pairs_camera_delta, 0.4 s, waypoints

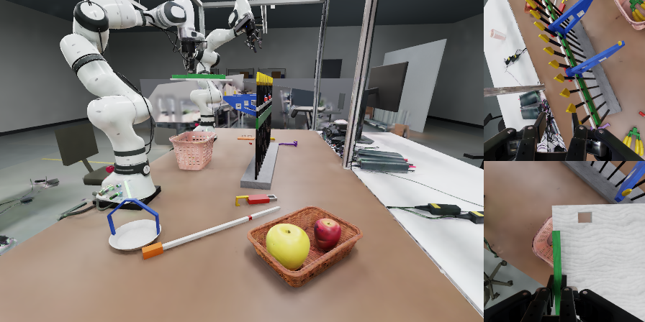R -282 -464 1226, 1 95 30, 47 26 -84, 11. L 100 -716 1431, 32 94 -11, -72 31 63, 39. Camera 454, 0 -95 -32

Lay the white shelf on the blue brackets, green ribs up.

R: position x=-14 y=-34 z=-42 rotation rx=+0.0 ry=-30.5 rz=-9.7 grip=-11 | L: position x=+0 y=+0 z=+0 rotation rx=+0.0 ry=-0.1 rz=+0.0 grip=+1
